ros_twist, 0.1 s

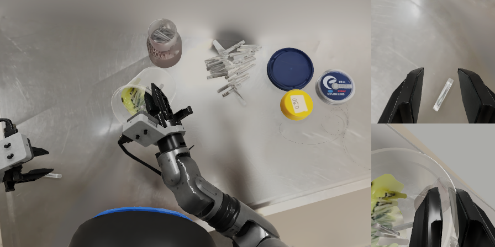R 324 48 143, 93 36 -5, 32 -73 60, 10. L 191 265 75, 22 -58 -79, -92 -40 4, 35. Camera 106 -21 700, 26 0 -96, 2 -100 0

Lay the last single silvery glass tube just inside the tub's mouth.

right_twist: {linear: {x: 0.000, y: 0.000, z: 0.000}, angular: {x: 0.00, y: 0.00, z: 0.00}}
right_gripper: {position: 0.000}
left_twist: {linear: {x: -0.046, y: 0.082, z: -0.061}, angular: {x: 0.16, y: -0.04, z: -0.14}}
left_gripper: {position: 0.040}
